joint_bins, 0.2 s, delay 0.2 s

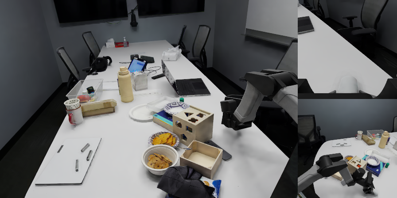R joints -29 153 80 48 41 19, 438 -360 28, 28 -91 -32, -96 -28 -4, 43. Camera 82 549 618, 67 -61 -42, -70 -71 -8

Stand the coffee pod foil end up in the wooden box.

131 96 131 56 115 137 126
